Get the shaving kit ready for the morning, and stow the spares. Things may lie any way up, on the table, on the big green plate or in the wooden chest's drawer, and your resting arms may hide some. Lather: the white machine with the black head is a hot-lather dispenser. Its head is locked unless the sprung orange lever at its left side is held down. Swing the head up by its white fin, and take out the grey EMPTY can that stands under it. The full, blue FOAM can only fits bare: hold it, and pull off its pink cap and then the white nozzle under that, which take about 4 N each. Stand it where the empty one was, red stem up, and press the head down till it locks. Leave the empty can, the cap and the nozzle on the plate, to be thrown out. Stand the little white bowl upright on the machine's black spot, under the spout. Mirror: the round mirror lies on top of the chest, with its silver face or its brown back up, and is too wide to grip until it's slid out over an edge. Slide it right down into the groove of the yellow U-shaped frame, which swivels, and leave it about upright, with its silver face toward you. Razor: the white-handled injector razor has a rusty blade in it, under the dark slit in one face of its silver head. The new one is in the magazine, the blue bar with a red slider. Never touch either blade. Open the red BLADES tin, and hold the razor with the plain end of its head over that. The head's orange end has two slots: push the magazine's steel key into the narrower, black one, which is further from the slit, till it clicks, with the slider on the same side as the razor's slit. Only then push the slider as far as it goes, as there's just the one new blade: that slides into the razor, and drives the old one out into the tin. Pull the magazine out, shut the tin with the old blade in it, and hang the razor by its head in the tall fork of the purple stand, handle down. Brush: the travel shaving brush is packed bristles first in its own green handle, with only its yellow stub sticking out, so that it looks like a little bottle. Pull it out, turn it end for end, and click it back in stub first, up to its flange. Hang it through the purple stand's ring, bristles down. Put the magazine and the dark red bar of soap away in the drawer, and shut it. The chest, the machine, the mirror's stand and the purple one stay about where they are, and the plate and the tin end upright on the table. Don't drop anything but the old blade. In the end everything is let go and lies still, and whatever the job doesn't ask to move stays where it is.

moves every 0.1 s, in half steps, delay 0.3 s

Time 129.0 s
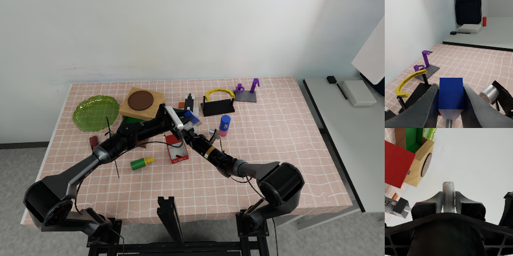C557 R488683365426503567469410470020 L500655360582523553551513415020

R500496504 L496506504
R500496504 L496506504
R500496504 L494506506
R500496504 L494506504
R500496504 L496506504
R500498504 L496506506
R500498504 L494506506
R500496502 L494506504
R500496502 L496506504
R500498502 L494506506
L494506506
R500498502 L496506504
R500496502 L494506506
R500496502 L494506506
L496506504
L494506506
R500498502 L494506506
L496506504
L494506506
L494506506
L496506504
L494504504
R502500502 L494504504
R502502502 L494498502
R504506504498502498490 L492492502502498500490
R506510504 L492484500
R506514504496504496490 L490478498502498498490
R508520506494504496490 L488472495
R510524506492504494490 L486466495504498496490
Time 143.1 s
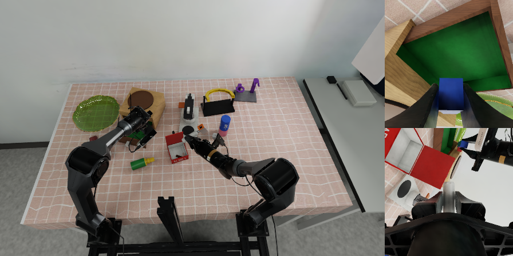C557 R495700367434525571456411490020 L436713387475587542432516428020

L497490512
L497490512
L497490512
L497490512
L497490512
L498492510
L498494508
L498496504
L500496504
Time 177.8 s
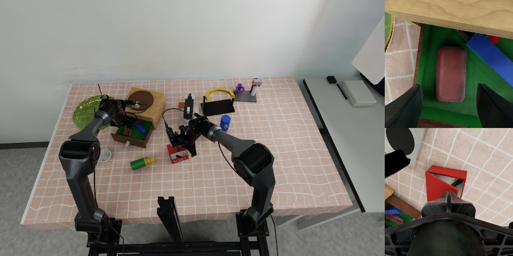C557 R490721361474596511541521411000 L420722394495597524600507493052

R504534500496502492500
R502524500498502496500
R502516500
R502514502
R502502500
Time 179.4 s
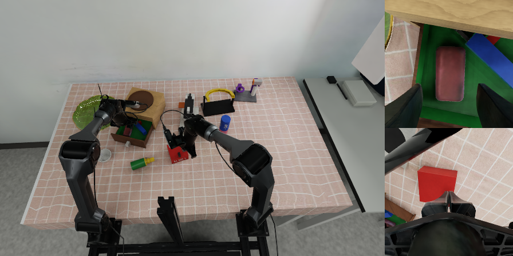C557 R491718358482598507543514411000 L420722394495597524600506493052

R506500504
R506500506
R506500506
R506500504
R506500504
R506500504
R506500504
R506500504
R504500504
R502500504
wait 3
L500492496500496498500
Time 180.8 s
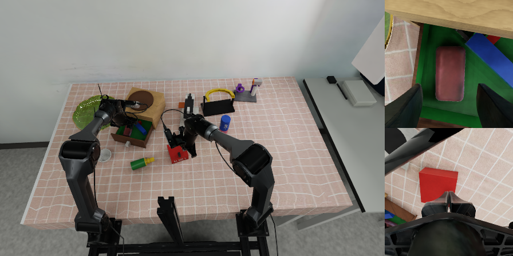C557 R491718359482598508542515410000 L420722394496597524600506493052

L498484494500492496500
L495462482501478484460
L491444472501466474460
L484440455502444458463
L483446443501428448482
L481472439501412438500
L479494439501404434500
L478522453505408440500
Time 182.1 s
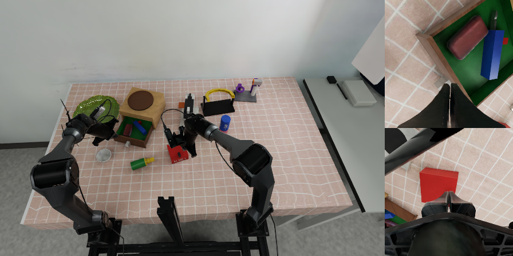C557 R492718359482598508542515410000 L413714377525590535560457567000

L502546536504490496500
L508540544504496498500
L515526555508500496500
L517512567512500497500
L516504573514500495500
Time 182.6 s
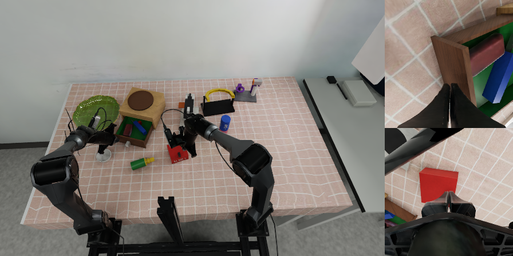C557 R492718359483598508542515410000 L412724379525587542541451577000

L516502575516500495500
L516500573516500493500
L516500573516500493500
L516500573516500493500
L516500575518500495500
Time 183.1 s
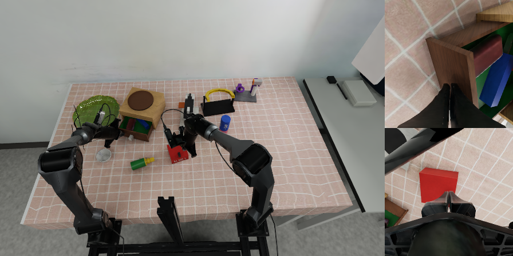C557 R492718359483598508542515410000 L415726390529582548538443573000

L515500573516500495500
L515500569514500495500
L511500557512500497500
L510500545508500498500
L505502530
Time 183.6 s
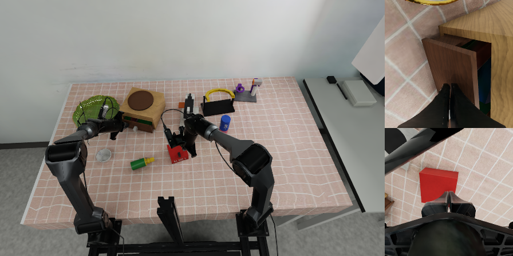C557 R492718359483598508542515410000 L419726403534575557535434567000

L503502520
L503500520
L503500520
L501502516
L501502514
L496498500
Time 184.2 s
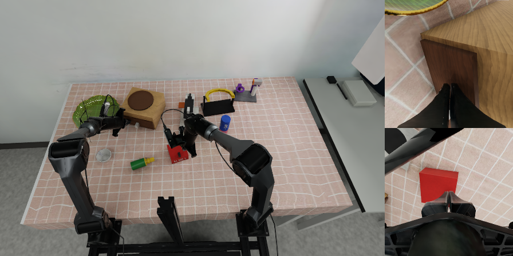C557 R492718359483598508542515410000 L420726407535573559533431565000

L491494486
L483486469
L478480457
L480480463
L487482471
L497490484
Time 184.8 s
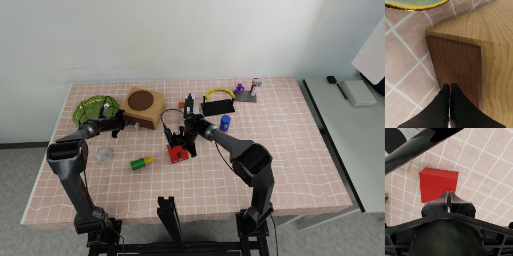C557 R492718359483598508542515410000 L419725404535572559534431564000

L500496492
L502500496
hold
hold
hold
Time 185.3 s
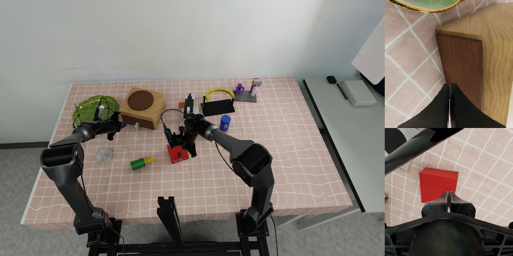C557 R492718359483598508542515410000 L416722400534572560533431564000

hold
hold
hold
R506492502500504500500 L504496498500502502500
R510484504502510502500 L508494498502504502500
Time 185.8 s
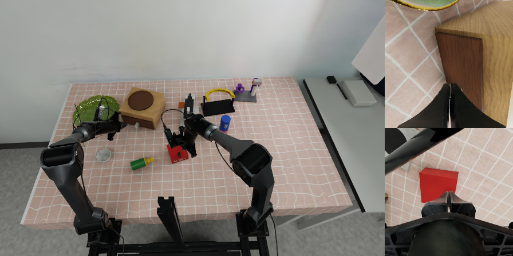C557 R492718359483598508542514410000 L416722400535572560534431564000

R530454509506528508500 L524486493502514504540
R547424514511544515500 L537478488502524508540
R576392512517564525500 L559466475501540514540
R594376507519578531500 L574456468503550518534
R606372497520588537500 L587456448503566528520
R613370491524594543500 L591460430500580536508
R617376478526598549500 L589480408500596546500
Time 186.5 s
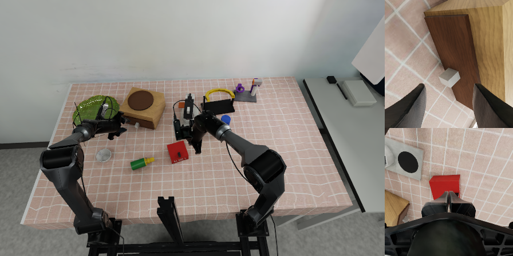C557 R500706361479596518515521403000 L422719397540573555547432557051

R620382466527598553500 L581498392499606552500
R621394450529598559500 L564512383499616556500
R621402440531598564500 L548516380499620558500
R609420435533590566500 L521516387499622560500
R597434433533582566500 L501514392499622560500
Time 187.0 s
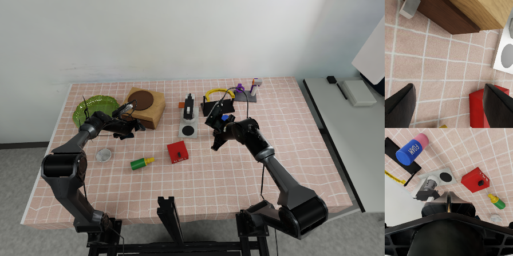C557 R524680357474583549444529422000 L441714379545585527586451513065

R571454447528560551500 L478520409499616562500
R548468460522542537500 L462528424499612562500
R521480481515520521500 L454540448499596558500
R506490494510508510500 L454546462497584552500
R500492500508502504500 L465538480498558536500
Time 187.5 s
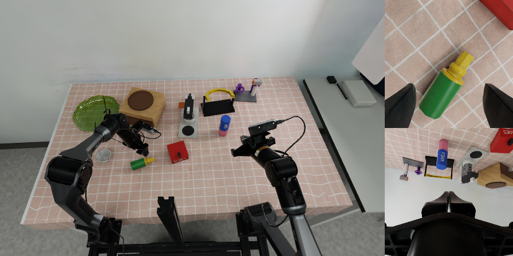C557 R544665344483561578404507473000 L444718355516599496577485438065

R498492502506500502500 L476530491499540524500
R498492502506500502500 L490520500501522512500
R496492502506498502500 L498514504502510506500
R496494502506498502500 L502512506
R498494502506498500500 L504510506
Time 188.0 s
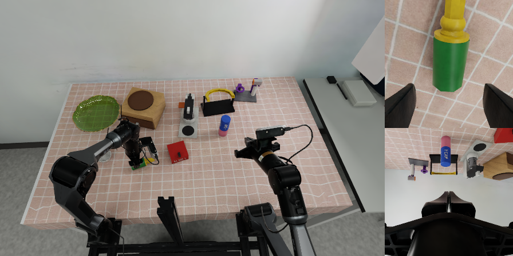C557 R547664343485558580402502480000 L436724347486599494541500409065

R496494500506498500500 L504510504
R496494502506498500500 L504510504
R496494502506498502500 L504510504
R498492502506498500500 L504510504
R498494502506498500500 L504510504
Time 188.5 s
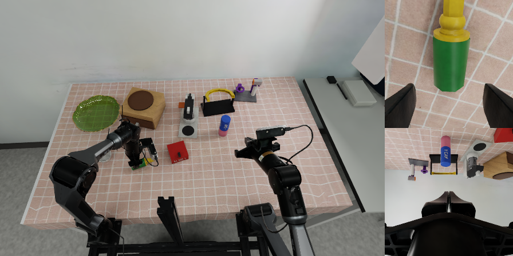C557 R547664343485558580402502480000 L436724347485599495539501408065

R496492500506498500500 L504508504
R496492502506498500500 L502504502
R496494502506498500500
R498492502506500500500
R498492502506500500500
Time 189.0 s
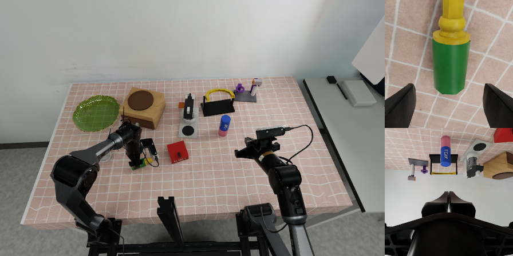C557 R547664343484558580402502480000 L436725347484599495538501408065

R498492502506500500500
R498492502506498500500
R498492502506498500500
R498492502506498500500
R496492502506498502500
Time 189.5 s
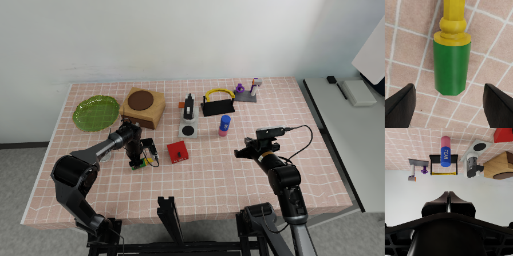C557 R547664343485558580402501481000 L436725347484599495538502408065

R496492502506498500500
R496492502506498500500
R496492502506498500500
R498492502506498500500
R498492502506498500500
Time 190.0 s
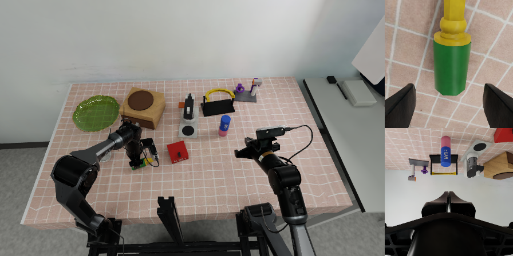C557 R547664343485558580402502480000 L436725347484599495538502408065

R496492502506498500500
R496492502506498500500
R496492502506498502500
R496492502506498502500
R496492502506498500500
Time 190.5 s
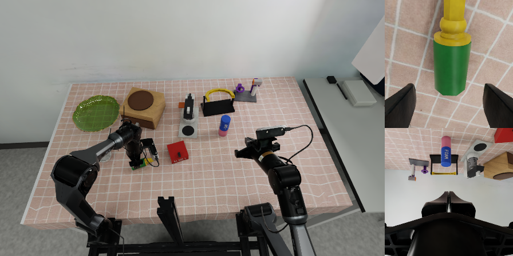C557 R547664343485558580402502480000 L436725347484599495538502408065

R496492502506498500500
R496492502506498500500
R496492502506498500500
R498492502506498500500
R498492502506498500500
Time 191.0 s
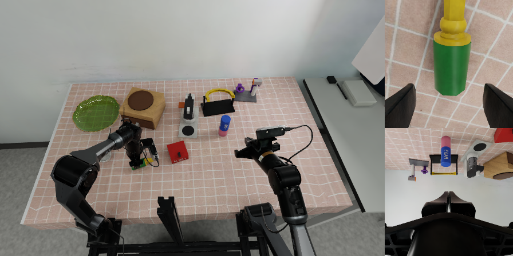C557 R547664343485558580402501481000 L436725347484599495538502408065

R496492502506498500500
R496492502506498500500
R496492502506498502500 L500506500
R496492502506498500500 L498510500
R496492502506498500500 L496524500500504500500
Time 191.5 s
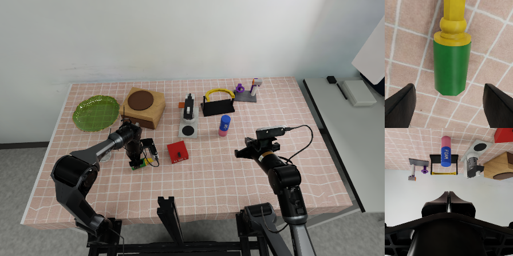C557 R547664343485558580402502480000 L436725347484599495538502408065

R496492502506498502500 L494536500
R498492502506498500500 L492542500498506500500
R498492502506498500500 L492544500
R496492502506498500500 L492538502
R496492502506498500500 L492532502
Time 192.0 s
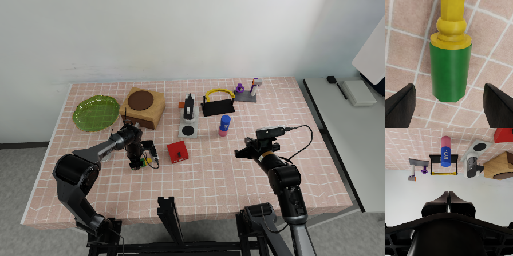C557 R547664343485558580402502480000 L436729347484599495538501407065

R496492502506498502500 L494520502
R496492502506498500500 L494514502
R496492502506498500500 L494506502
R494492502506498502500 L496504502
R498492502506498500500 L496502500
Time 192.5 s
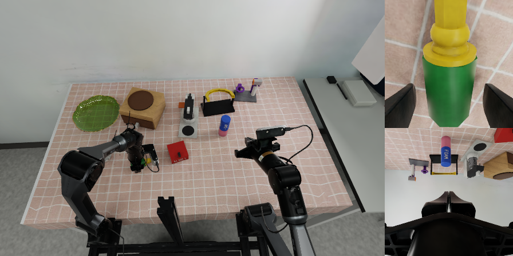C557 R547664343485558580402502480000 L435736347484599495536501407065

R498492502506498500500 L496502500
R496492502506498500500 L496502500500502500462
R496492502506498500500 L496500500500502500462
R496492502506498502500 L496500500500502500476
R498492502506498500500 L496500500500500500489
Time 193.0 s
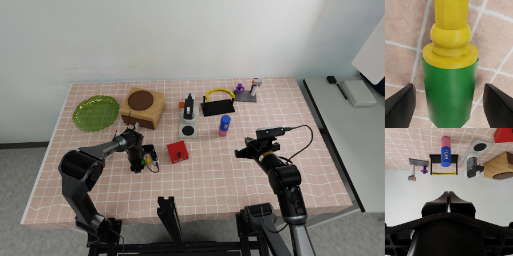C557 R547664343485558580402502480000 L435736347484599495536501407058

R498492502506498500500 L496500500500500500489
R496492502506498500500 L496500500500500500489
R496492502506498500500 L496500502
R496492500506498502500 L496500500
R496492502506498500500 L496498500
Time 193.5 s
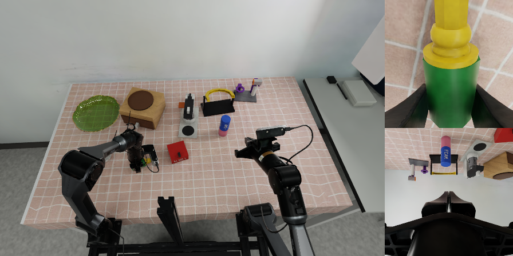C557 R547664343485558580402502480000 L435736347484599495536501407038

R496492502506498500500 L496494500
R496492502506498500500 L498480500
R496492502506498500500 L498466500
R482492507504494504500 L514442501502488490490
R467490512500490508500 L532420506507476480490
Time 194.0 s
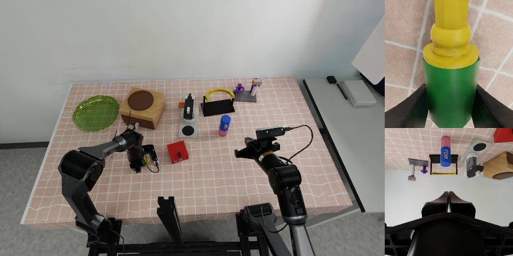C557 R547664343485558580402501480000 L435736347484599495536501407038

R429486529491478520540 L570400507512450457490
R396484543483468527540 L598390509515430439490
R357480551474458537540 L618370512512418424490
R335478554472454543521 L625356516508416416490
R327478552470456545507 L619338516504420412490
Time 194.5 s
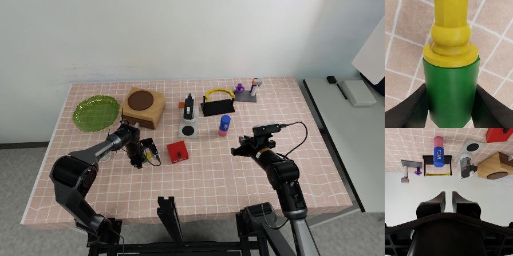C557 R541664345476560576404495474021 L441725347496600497550499413038

R323480548470456547500 L609328515502426412490
R325480548470460549500 L592326510498438416490
R328480546470462549500 L580328510498446422490
R342484540472468547500 L556358509499462438490
R356484535476472543500 L538388506500474454490
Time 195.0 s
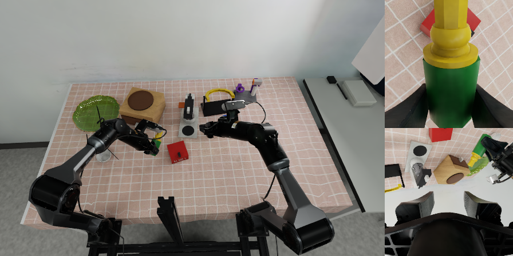C557 R508662356440563548421460453051 L463698350546588512580465451038

R395488523482480533500 L522428505503486472490
R427488515489486523500 L510454506505492484490
R462488502495492514500 L506466506506496490490
R480490499500496506500 L504470506508496492490
R490492496 L504470506508496492490
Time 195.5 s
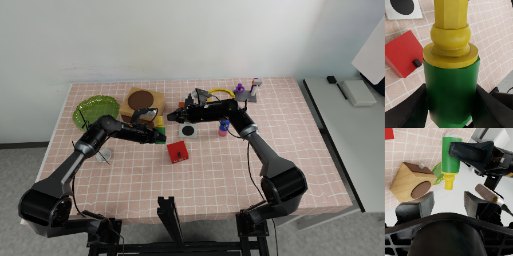C557 R480661365417550523445431452051 L472679351567571521574439471038

R492492496 L504470506508496492490
R494494496 L504472504506498494490
R494496496 L502474504506498494490
R494496496 L502474504506498494490
R494496494 L502474504506498494490
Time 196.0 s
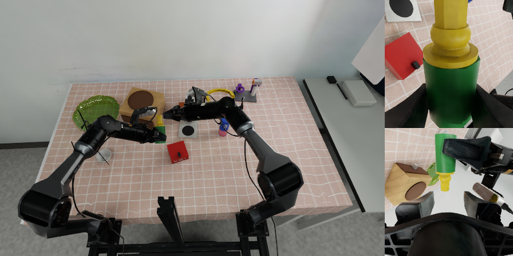C557 R477660366415548521448429453051 L472678351568570523573438471039

R494496494 L504474504506498494490
R494496494 L504474504506498494490
R494496496 L504476504506498494490
R494496496 L502478504504498494490
R494498496 L502478504504498494490
R496496496 L504480504504498496490
R496498496 L504480502504500496490
R496498498 L502480502506500496490
R496498498 L502482504506500496490
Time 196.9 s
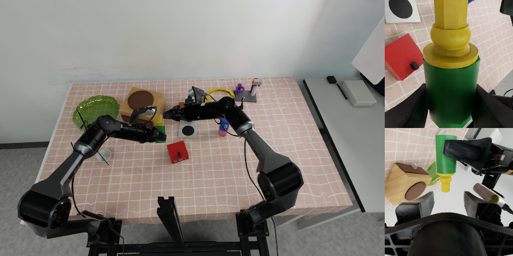C557 R477660365415548521448429453051 L472678351568569523573438471039

R496498498 L502484502504500496490
R496498498 L502484502504500496490
R496498496 L502482502504500496490
R496498498 L502482502504500496490
L504484502504500496490
L504482502504500496490
L504482502504500496490
L502482502504500496490
L502484502504500496490
L502484502504500496490
L504484502504500496490
L504484500504500496490
L502484502504500496490
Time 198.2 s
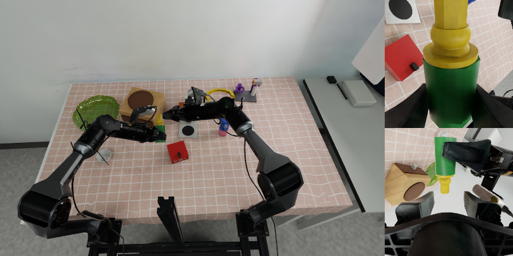C557 R477660365414547521449429452051 L472677352568569523573438471039

L502484502504500496490
L502484502504500496490
L504484500504500496490
L504484500504500496490
L502484502504500496490
L502484502504500496490
L502484502504500496490
L504484500
L504484500504500496490
L502484502504500496490
L502484502504500496490
L502484502504500496490
L504484500
L504484500504500496490
L502484502504500496490
L502484502
L502484502504500496490
L504484502504500496490
L504484500
L502484500504500496490
L502484502504500496490
L502484502504500496490
L504484502504500496490
L504484500504500496490
L502484502504500496490
R498502500 L502484502504500496490
R494504500502498502500 L502484502504500496490
R484510503502496504500 L504484500
R476520503500494504500 L504484500504500496490
R470528505498496504500 L502484502504500496490
R468530504498496504500 L502484502504500496490
R472526505 L502484502504500496490
R474522503 L504484500504500496490
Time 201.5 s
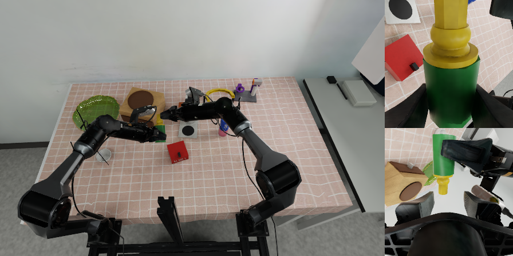C557 R474661366413545520452428450051 L472677352568569523573438471039

R480518501 L504484500
R484514501 L502484502
R490508502 L502484502504500496490
R496504500 L502484502
L504484500504500496490
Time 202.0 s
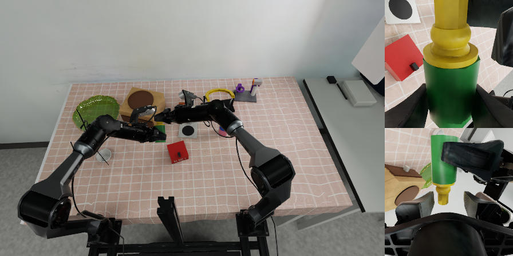C557 R468665366412544518454427449051 L472677352568569523573438471039

L504484500504500496490
L502484502
L502484502
R500500500500500500462 L502484502504500496490
R500500500500500500462 L502484502504500496490
R500500500500500500477 L504484502504500496490
R498498494500498500494 L504486502
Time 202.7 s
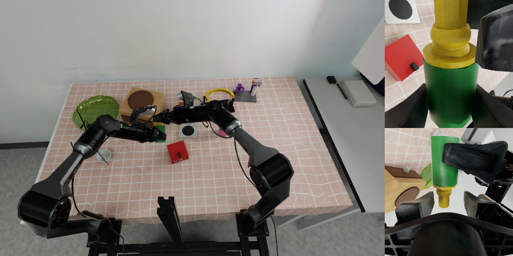C557 R467666366412544518453427450044 L472677352568569523573438471039

R498498492500496500494 L502486502
R498498492500496500495 L502486502
R498498492500496500505 L502486502
R498498494 L502486502
R498496496 L502486502
R498494498 L504488500
R498492502500500502500 L504490498
R500492506 L502494496502502498490
R502488510502502502500 L504498494
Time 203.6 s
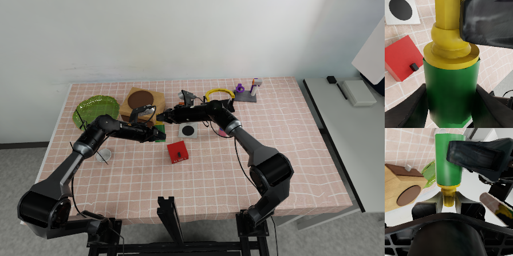C557 R467666368412544519452428450019 L472677352569569524573438471039

R501486514 L504500492498504500490
R501482516 L505504488
R501478520502504502500 L507506486496506502490
R503474528502506504500 L507506484496506502490
R502468536502506504500 L507508482496506502490
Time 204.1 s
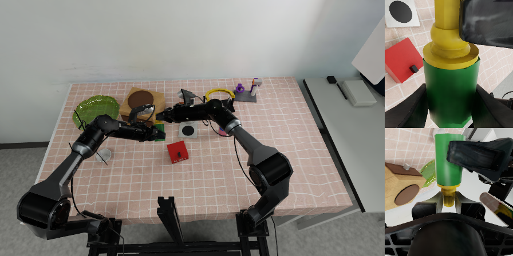C557 R467665368412544518453428449019 L472676352569568525572437471039

R502462546500506504500 L509510480494508502490
R503458554500508506500 L509512476494508502490
R503456554500508506500 L509512476492510502490
R502466542 L507512482494506502490
R502468540 L505510484496506502490
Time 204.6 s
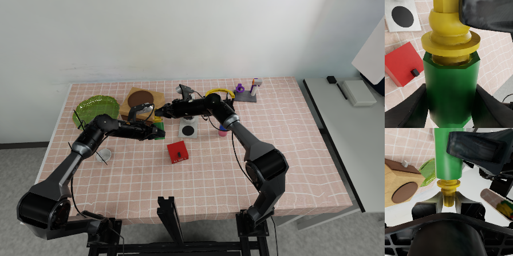C557 R466662373412544518454428448019 L472675353569568527573438471039

R504468538 L505510486496506502490
R505476528 L505510486496504502490
R507490520 L504508490
R507498512 L502508490
R508502508 L502508492
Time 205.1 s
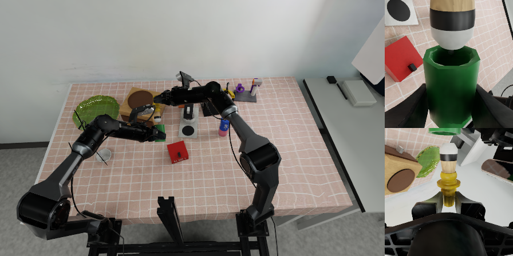C557 R465655381411541520455427448019 L472675351569568524572437471039

R508502506 L500508492
R508502506 L500508492
R508502506 L502508494
R506502504 L502508494
R504500502 L500506494
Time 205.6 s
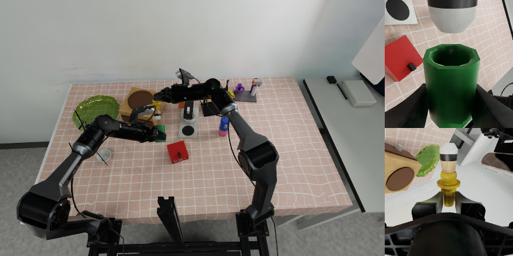C557 R465654382411541520455427449019 L472676351569568524572437470039

L500508494
L500508494
L500506494
L502506494
L502508494
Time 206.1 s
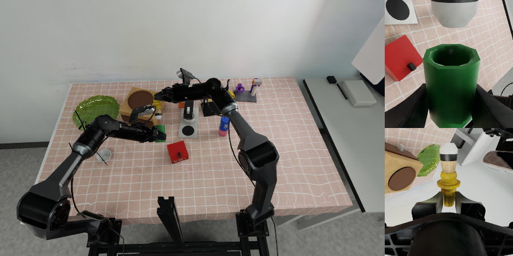C557 R466654383412542520454427449019 L472676351569568523572437470039

L502508494
L500506494
L500506494
L502508494
L502506494
L500506494
L500506494
L502506494
L502508494
L500506494
L500506494
L500506494
L500508494
R504508510508502494500 L496512496498500502490
R507514518514504491500 L490514498498498504490
R522530549539510474500 L468524506503488512490
R534544576560514459500 L447532515507478518490
R549548600583514440500 L414540530515464527490
R559544611596512429500 L392546541519454531490
R559524611604506421500 L371540564528448535490
R557506609608502419500 L360532583536446538490
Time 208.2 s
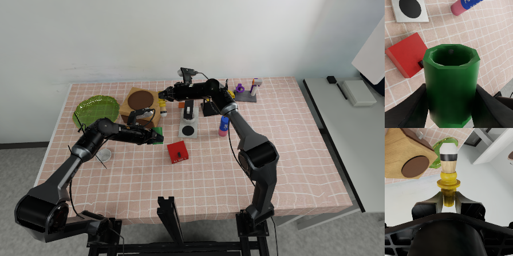C557 R470659391420549534441448438019 L468680351563572528577442474039

R545480594608494417500 L355510607548448538490
R534462582608490417500 L354490623556450539490
R515444563606484417500 L367460632570462539490
R500434548606482417500 L383440635578472538490
R479428527606476415500 L432426621583498532490
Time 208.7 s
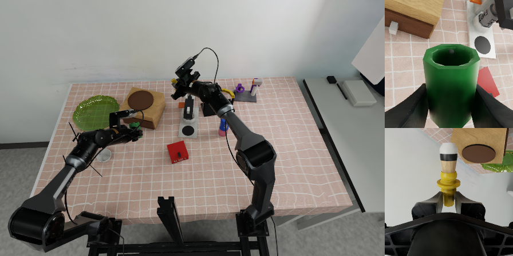C557 R482662412448547571436533431019 L443687365529574561594468494039

R459424512606472417500 L473418603583516528490
R462448500573478443500 L501440564557522519490
R449452484571476443500 L557462529546550508490
R435454471577472438500 L596480505540570504490
R416454452594464424500 L628510470526590495490
